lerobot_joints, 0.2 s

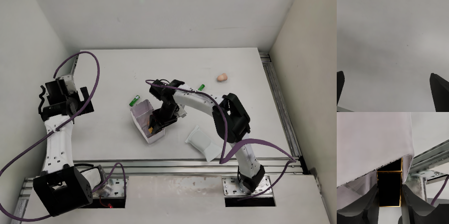R joints 46 125 102 -62 -21 106, 231 92 89, -21 31 -93, -84 -54 2, 22. L joints 19 63 54 -37 0 1, 280 402 188, 65 23 -73, 30 -95 -3, 90. Camera -175 21 939, 50 0 -86, -1 -100 -1
{"right_j1.pos": 46.3, "right_j2.pos": 125.0, "right_j3.pos": 101.6, "right_j4.pos": -61.8, "right_j5.pos": -21.2, "right_j6.pos": 106.2, "right_grip.pos": 24, "left_j1.pos": 18.9, "left_j2.pos": 62.7, "left_j3.pos": 54.1, "left_j4.pos": -37.4, "left_j5.pos": -0.3, "left_j6.pos": 1.5, "left_grip.pos": 99}

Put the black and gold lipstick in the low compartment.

{"right_j1.pos": 46.3, "right_j2.pos": 125.0, "right_j3.pos": 101.6, "right_j4.pos": -61.8, "right_j5.pos": -21.2, "right_j6.pos": 106.2, "right_grip.pos": 41, "left_j1.pos": 18.9, "left_j2.pos": 62.7, "left_j3.pos": 54.1, "left_j4.pos": -37.4, "left_j5.pos": -0.3, "left_j6.pos": 1.5, "left_grip.pos": 99}
